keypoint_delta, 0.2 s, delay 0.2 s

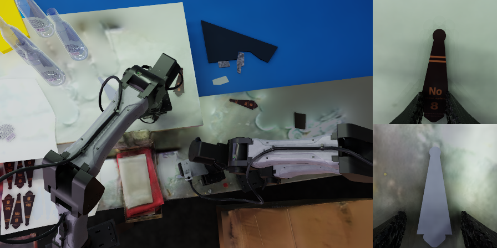R 62 837 95, -35 93 -10, -28 0 96, 60. L -86 738 271, -6 99 14, 96 2 28, 25. Camera 851, 2 96 29, 100 -2 0

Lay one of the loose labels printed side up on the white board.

R503505501505501505509502496 L499493498498500501508501504
